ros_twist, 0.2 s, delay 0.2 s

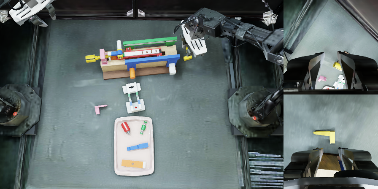R 242 -210 69, -8 -1 -100, -95 -30 8, 31. L 272 293 231, 9 -6 -99, 61 -79 11, 25. Camera -180 -17 993, 25 -1 -97, 1 -100 1

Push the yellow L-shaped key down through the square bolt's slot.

right_twist: {linear: {x: 0.000, y: 0.002, z: -0.003}, angular: {x: 0.00, y: 0.00, z: 0.00}}
right_gripper: {position: 0.031}
left_twist: {linear: {x: -0.001, y: -0.003, z: -0.001}, angular: {x: 0.00, y: 0.00, z: 0.00}}
left_gripper: {position: 0.026}
